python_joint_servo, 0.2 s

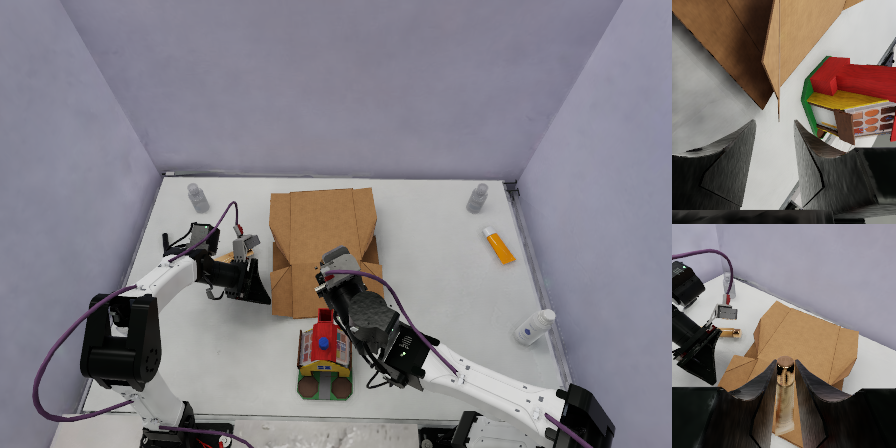R joints 61 72 53 17 32 -7, 284 -1 302, 88 47 -4, 47 -87 15, 15. L joints -4 102 63 -36 50 9, 309 163 73, 12 -77 -63, -37 -62 69, 36. Camera -86 -35 980, 56 2 -83, 2 -100 -1
right.servo_j([1.060, 1.262, 0.929, 0.288, 0.555, -0.121])
right.gripper.move(0.015)
left.servo_j([-0.065, 1.776, 1.096, -0.637, 0.876, 0.159])
left.gripper.move(0.036)

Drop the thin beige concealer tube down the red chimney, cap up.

right.servo_j([1.139, 1.194, 0.858, 0.483, 0.636, -0.149])
right.gripper.move(0.000)
